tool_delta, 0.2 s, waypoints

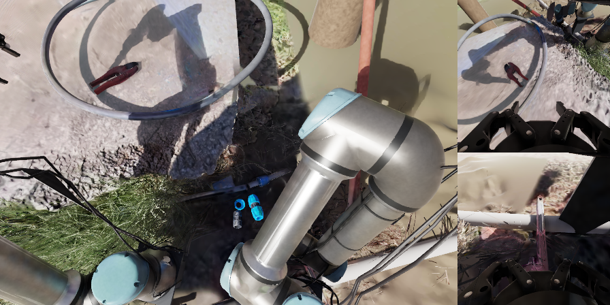R 174 1020 43, 15 89 -43, -94 0 -34, 82. L -698 472 519, 34 94 8, -17 14 -97, 88. Camera 1033, -10 90 41, 99 11 0

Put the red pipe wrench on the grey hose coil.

R500500500500500500460
